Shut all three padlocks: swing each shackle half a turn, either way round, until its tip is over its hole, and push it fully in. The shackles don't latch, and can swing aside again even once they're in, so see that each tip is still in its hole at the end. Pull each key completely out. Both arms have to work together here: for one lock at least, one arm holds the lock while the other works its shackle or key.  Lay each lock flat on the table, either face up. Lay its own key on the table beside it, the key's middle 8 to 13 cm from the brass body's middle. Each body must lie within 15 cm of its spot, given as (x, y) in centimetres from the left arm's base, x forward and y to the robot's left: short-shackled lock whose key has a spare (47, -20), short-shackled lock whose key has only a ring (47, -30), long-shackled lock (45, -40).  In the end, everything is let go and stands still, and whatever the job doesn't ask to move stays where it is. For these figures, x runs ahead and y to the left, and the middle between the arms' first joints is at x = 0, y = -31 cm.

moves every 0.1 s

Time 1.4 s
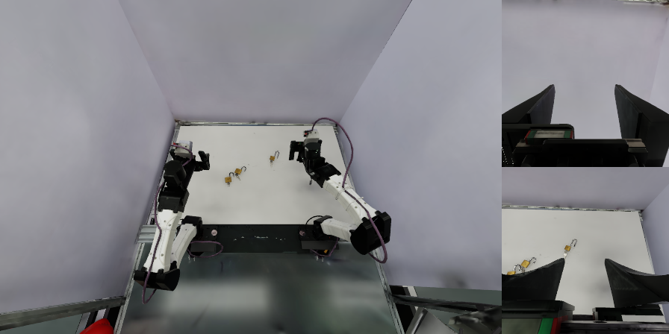C559 R565686388499540592600502501084 L446666368513511599401509512084

R496512508494503500484 L512508504501499500465
R492525516488505500484 L524515509501497500465
R491527519486506500488 L527517510501497500476
R493521520488508501500 L527514512502496499500
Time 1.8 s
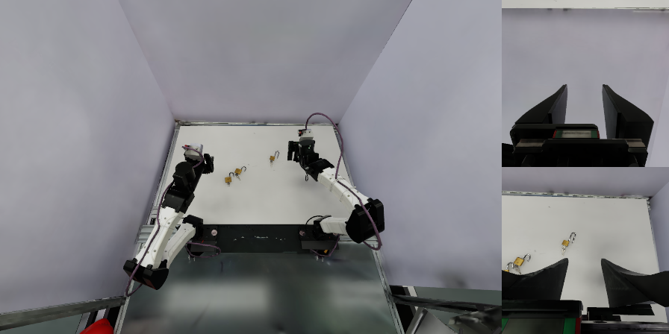C559 R564696392502552585600500498069 L455673369517514597402507517050

R493511518491508502500 L522510514503495498500
R493508521491509502500 L528511513504497497500
R494506517493508502500 L525506510504499497500
R494510516492508501500 L526507510504499496500
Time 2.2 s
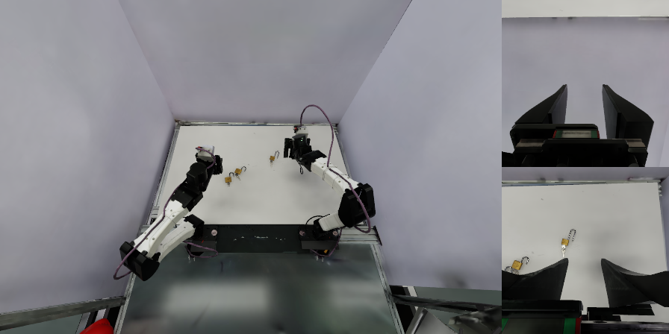C559 R561701397505561579600500494069 L463679371518516597402506517050

R495512515491508501500 L527506510504499496500
R493513520490508501500 L536510510503501496500
R494511517492507501500 L529509509503501496500
R495513515491507501500 L529510509502500496500
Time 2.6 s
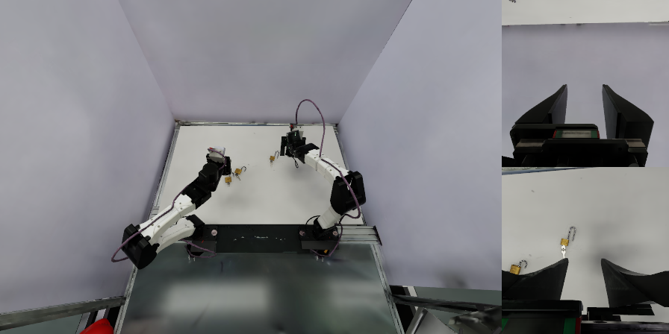C559 R559708402508570571599500489069 L473685373520518596402505520050

R495513515491508502500 L529510508503500496500
R492514520489508502500 L536510508503501496500
R493513516491507502500 L530509507502501496500
R494515513490507502500 L529511508502501496500
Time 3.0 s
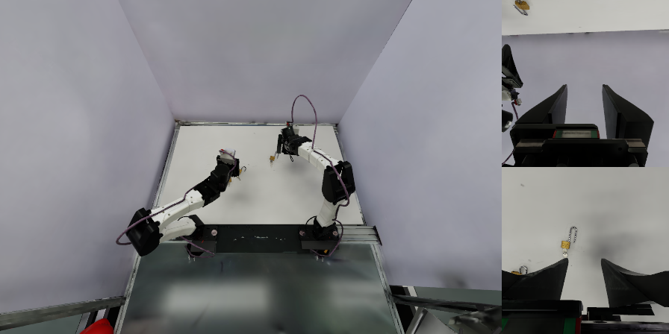C559 R556715407512578562599499483069 L483693375522521595403504522050

R495516512489507503500 L530510508502501496500
R493517517488507503500 L537515507502502496500
R494514514490506503500 L531513505501502497500
R494518511488506503500 L531511506501501497500
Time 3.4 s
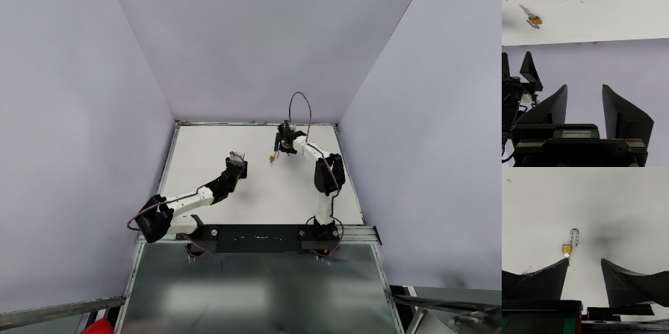C559 R554722412513584553598499479069 L492701376525524594403502525050

R494518510487507503500 L532508507502501496500
R492518515486507503500 L539511509502502496500
R495516510488507503500 L534504508502502496500
R496518508488506502500 L536498510503501494500
